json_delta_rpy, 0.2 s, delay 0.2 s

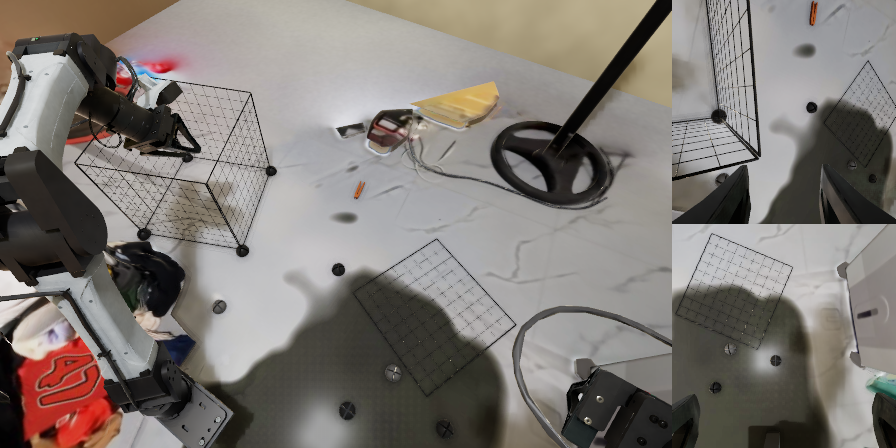R 275 -273 515, 46 1 -89, 1 -100 -1, 98. L 348 462 404, 45 -30 -84, 30 -84 46, 41. Camera 113 -39 897, 44 29 -85, 55 -84 0

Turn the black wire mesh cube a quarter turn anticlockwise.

{"left": {"position": {"x": 8.7, "y": 1.1, "z": -16.1}, "rotation": {"roll": -1.4, "pitch": 0.3, "yaw": 0.7}, "grip": 0.40}}
